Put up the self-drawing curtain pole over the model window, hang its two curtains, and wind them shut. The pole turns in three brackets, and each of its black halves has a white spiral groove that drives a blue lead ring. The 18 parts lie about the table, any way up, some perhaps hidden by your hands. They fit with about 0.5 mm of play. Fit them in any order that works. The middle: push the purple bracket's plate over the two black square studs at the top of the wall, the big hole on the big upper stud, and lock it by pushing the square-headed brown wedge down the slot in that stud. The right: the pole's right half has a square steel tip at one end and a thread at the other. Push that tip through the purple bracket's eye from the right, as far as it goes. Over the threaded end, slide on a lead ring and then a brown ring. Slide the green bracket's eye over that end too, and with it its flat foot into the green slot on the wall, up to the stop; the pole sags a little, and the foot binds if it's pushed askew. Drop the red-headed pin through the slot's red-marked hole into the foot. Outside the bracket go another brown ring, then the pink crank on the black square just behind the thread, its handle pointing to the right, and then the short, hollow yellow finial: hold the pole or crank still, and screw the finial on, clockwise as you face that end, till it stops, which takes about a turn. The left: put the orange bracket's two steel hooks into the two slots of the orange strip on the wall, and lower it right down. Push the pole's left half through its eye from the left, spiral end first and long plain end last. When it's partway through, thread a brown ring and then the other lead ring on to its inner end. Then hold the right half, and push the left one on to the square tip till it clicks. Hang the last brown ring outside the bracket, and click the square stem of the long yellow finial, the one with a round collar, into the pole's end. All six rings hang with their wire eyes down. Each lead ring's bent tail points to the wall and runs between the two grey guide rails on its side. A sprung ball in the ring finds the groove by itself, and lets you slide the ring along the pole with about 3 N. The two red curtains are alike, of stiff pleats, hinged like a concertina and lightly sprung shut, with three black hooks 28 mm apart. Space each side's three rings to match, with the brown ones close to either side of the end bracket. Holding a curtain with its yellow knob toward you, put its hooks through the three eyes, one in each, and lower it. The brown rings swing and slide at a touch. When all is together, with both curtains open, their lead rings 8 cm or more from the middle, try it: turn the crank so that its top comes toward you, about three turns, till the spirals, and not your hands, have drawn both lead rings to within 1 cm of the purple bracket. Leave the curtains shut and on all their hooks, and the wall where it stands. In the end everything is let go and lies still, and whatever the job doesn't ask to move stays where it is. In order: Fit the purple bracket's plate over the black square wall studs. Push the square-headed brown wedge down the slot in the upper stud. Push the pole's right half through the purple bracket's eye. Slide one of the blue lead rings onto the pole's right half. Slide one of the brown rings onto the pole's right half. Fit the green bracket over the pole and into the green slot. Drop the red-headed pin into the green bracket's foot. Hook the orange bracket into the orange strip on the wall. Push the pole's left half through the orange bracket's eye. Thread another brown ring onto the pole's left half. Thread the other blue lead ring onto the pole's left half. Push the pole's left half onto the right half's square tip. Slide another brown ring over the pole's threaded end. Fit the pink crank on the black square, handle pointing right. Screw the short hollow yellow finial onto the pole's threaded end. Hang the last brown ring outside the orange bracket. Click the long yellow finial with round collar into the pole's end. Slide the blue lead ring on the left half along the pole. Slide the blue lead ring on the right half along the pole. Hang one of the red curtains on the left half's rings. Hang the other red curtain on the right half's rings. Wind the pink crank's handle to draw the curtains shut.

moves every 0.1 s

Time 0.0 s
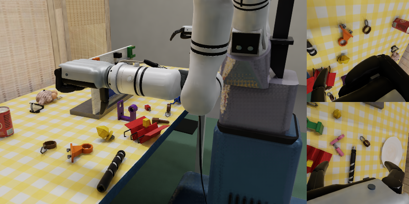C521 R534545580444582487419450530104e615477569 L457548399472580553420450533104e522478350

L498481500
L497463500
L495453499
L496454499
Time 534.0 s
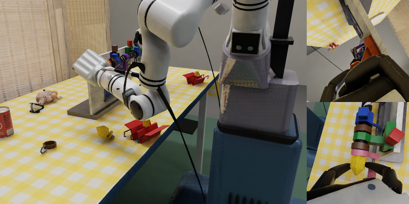C521 R492544538498584446403512522025e573448564 L460544461524523594421449533022e504502377

R501500501493500483490 L501500500504500510490
R501500501496500490490 L501500500502500505490
hold
hold
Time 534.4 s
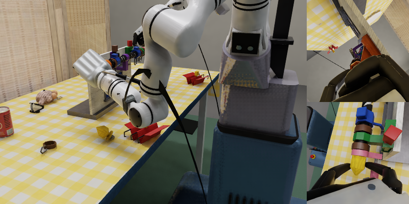C521 R492544538508581442405524521025e570442560 L460544461523522595424443532022e506507380

hold
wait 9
R500500500500500500514
R500500500500500500508
R500499500500500500511
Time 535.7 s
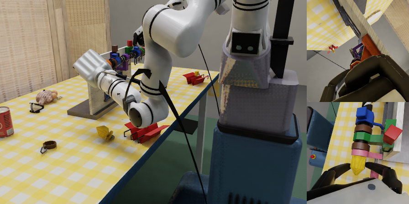C521 R492544538508581442405524521026e570443560 L460544461523522595424443532022e506506379

R500499501500500500507
R500499501503500507500 L500500500499500496490
R499498500506500514500e506512509 L500500500497500492490
R499498497506500517512e504517510 L500499500496500491490
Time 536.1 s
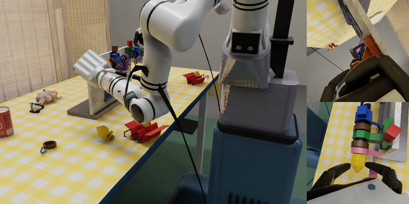C521 R492543539497584446403511523030e572446562 L460544461524523594420450533022e505503377

R500498498508498517512 L500499500496500490490
R502496499506500517507 L499499500496500490490
R500493499505500518500 L499499501495500490490
R500494499505500518500 L500499501495500490490
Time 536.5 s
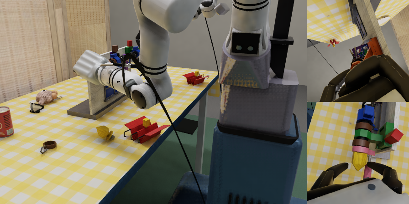C521 R492542540476586455404485522036e576458568 L460544461527524593413464535022e502494374

R501496498506500517500 L499499500496501490490
R502498497506500517500 L499500500496501491490
R501499497506500517500 L499500501495500491490
R500500498506500517500 L500499501495500490490
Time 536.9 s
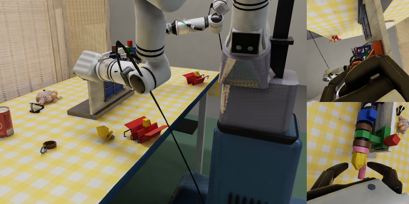C521 R493542539456582464410460519036e579476570 L460544461531525592409479537022e499485373

R500500498505500517500 L499499500496500490490
R501500498505500517500 L499500500496500490490
R501500498506500517500e513544490 L499500501495501490490
R501500498506500517500e512543487 L499500501495501490490
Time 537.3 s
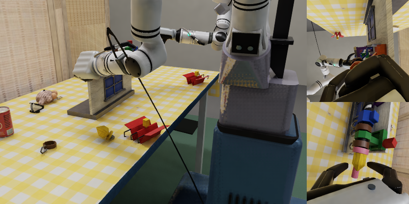C521 R494543539438573470422439514036e583493567 L460544461535526590408495538022e497476373

R500499499506501518500 L499500500495500491490e499481499
R499500498506501518500 L500500500496500491490e500481499
R499502497506500517500 L500500500496500490490
R497502497507500517500 L499500501495500490490
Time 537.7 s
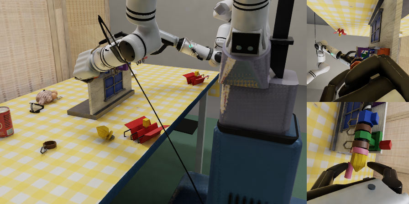C521 R493543538422558477440421507036e584509559 L460544461539525589408510537022e497469374

R496502498507501517500 L499500501495500490490
R495502498504501511490 L499500500497501494490
R496501498501501504490
R497499499500500501466
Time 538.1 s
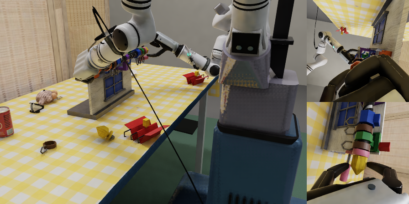C521 R492545538415549480449414503030e582517550 L460544461541525588409518538022e496465375

R499498499499500501469
R499499499499500500478
R499499499499500500478
R499499499500500500478
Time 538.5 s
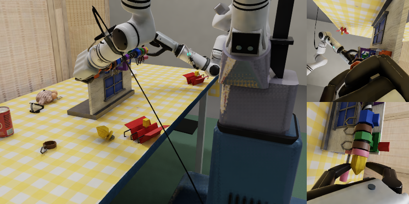C521 R492544538415549480449414504027e582517551 L460544461541525587409518538022e496465375

hold
hold
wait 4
R500499499497500494490 L500500500501500505490
R500500500494500487490 L500500500503500509490
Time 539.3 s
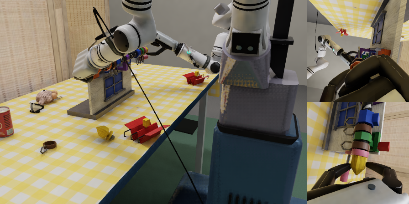C521 R491544538418554479444417506027e582514554 L460544461541527587409513538022e497466375

R501501500492499483490 L501500500505499509490
R501501500493499483490 L500500501505499509490
R500500500493500483490 L500500501505499509490
R500500500493500483490 L500500500505499510490
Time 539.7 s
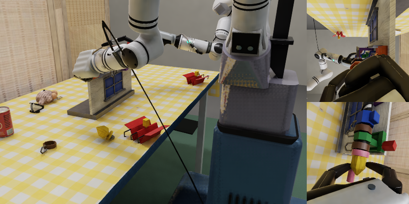C521 R492544538434569472426434513027e584500564 L460544461536527589408498538022e498475373

R500500500492500483490e505468516 L500500500505500510490
R500500500493500484490e504468514 L500500500505500509490
R500500500493500483490 L500500501504499510490
R500500500493500483490 L500500501504499510490
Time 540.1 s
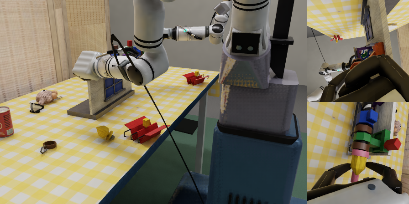C521 R492544537452580465412455519027e583485569 L460544461532527591409483538022e499483372

R500501500493500483490 L500499500505500510490
R500501500493500483490 L500498500505500510490
R500500500493500483490 L501498500505500510490
R500500500493500483490 L500498500505500510490e510524501
